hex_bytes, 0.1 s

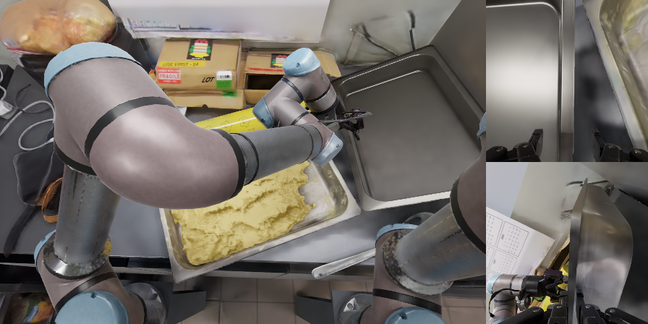R 486 538 178, -44 29 85, 46 88 -6, 11. L 296 674 396, 58 78 -22, -81 58 -7, 57. Camera 769, -2 90 44, 100 3 0

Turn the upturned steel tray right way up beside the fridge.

800800800800800800FFF7FF80280C8008008005C0
